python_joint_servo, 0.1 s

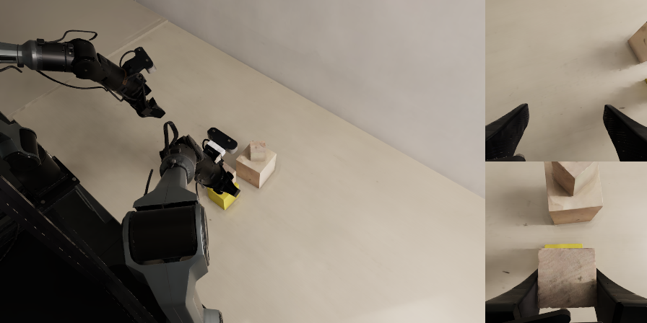R joints 51 97 -55 -27 40 66, 281 -87 108, 41 0 -91, 2 -100 0, 49. L joints -23 79 -48 5 35 -9, 306 180 177, 50 -14 -86, -29 -96 -1, 89. Camera -21 -427 837, 43 38 -82, 67 -75 0
right.servo_j([0.886, 1.687, -0.953, -0.477, 0.690, 1.157])
right.gripper.move(0.049)
left.servo_j([-0.409, 1.371, -0.843, 0.082, 0.606, -0.165])
left.gripper.move(0.089)

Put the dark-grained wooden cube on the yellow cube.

right.servo_j([0.886, 1.687, -0.953, -0.477, 0.688, 1.157])
right.gripper.move(0.006)
left.gripper.move(0.090)
